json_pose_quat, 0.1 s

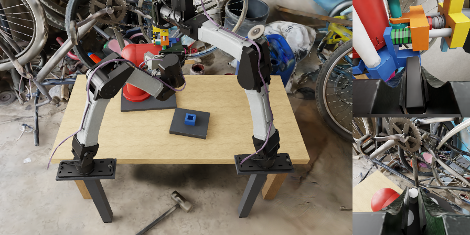R 469 71 823, 80 59 -8, 59 -80 4, 14. L 412 -21 705, 98 13 12, -10 -9 99, 18. Camera -578 26 1402, 66 -3 -75, -4 -100 0
{"right": {"position": [0.469, 0.071, 0.823], "rotation": [0.198, -0.693, -0.243, -0.649], "gripper": 0.014}, "left": {"position": [0.412, -0.021, 0.705], "rotation": [0.470, 0.456, 0.484, 0.581], "gripper": 0.018}}

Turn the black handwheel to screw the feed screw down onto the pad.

{"right": {"position": [0.501, 0.034, 0.827], "rotation": [0.157, -0.699, -0.224, -0.661], "gripper": 0.000}, "left": {"position": [0.416, -0.017, 0.693], "rotation": [0.442, 0.457, 0.493, 0.594], "gripper": 0.000}}
